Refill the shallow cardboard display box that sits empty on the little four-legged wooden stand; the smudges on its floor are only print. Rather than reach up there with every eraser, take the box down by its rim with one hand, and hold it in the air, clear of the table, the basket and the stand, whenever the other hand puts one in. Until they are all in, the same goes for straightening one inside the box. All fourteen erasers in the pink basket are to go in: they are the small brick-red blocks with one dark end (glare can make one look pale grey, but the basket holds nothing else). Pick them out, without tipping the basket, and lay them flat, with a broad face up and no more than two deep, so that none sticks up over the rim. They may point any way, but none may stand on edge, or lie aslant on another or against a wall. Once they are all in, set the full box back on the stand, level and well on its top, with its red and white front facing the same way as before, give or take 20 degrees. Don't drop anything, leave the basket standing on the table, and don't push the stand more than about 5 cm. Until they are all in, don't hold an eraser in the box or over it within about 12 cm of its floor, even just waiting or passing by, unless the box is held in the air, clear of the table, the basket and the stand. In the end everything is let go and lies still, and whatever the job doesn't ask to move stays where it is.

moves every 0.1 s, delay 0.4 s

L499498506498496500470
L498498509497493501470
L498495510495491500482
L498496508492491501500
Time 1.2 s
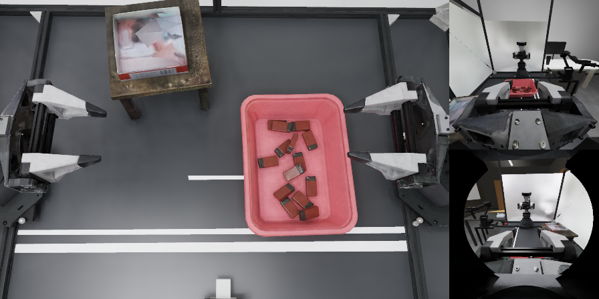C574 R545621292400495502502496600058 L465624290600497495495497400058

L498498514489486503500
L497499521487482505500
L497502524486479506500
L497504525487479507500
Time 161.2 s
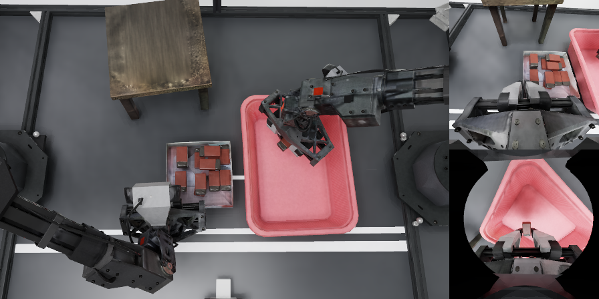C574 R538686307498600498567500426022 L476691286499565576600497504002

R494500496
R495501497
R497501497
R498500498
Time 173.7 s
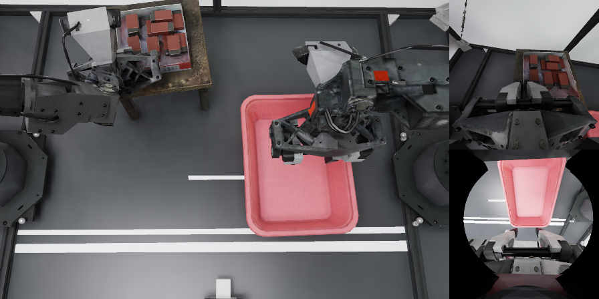C574 R540648287499599487600502505049 L455664345492564577599494515007

L501488497500499499500
L503475495
L505460488
L505451482501500497500
L505450476501501497528
L504453473501501499528
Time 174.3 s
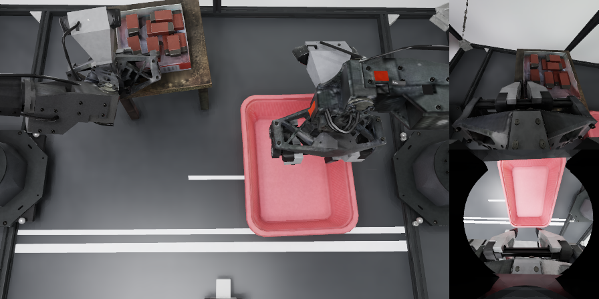C574 R540648287499599487600502505049 L455663345490564576599496516007

L503469482500500499517
L502483492
L502492499
L502493500
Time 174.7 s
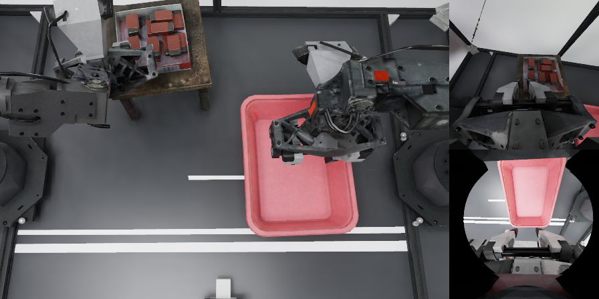C574 R540648287499599487600502505049 L456651340490564576599496516018

L502493500
L501495501
L501497501
hold
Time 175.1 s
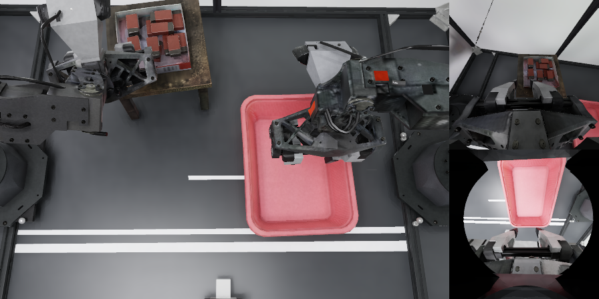C574 R540648287499599487600502505049 L456645335490564576599497516034

hold
hold
hold
hold
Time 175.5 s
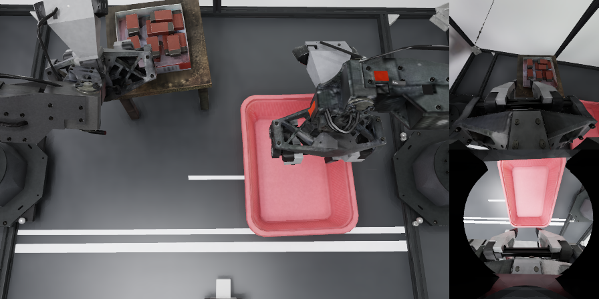C574 R540648287499599487600502505049 L457644335491564576599495516034

hold
hold
hold
hold
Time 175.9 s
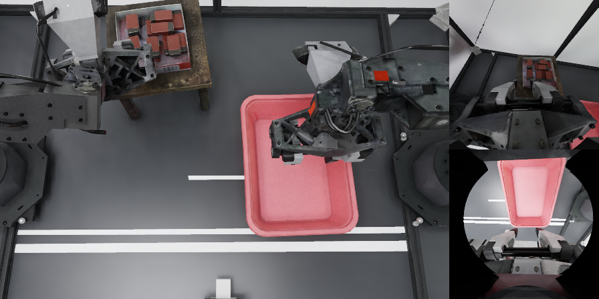C574 R540648287499599487600502505049 L457644335491564576599495516034

hold
hold
hold
hold
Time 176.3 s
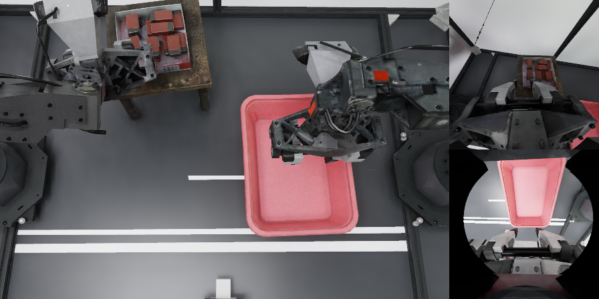C574 R540648287499599487600502505049 L457644335491564576599495516034

hold
hold
hold
hold
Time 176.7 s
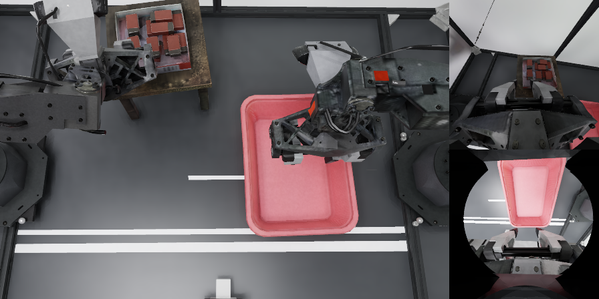C574 R540648287499599487600502505049 L457644335491564576599495515034

done
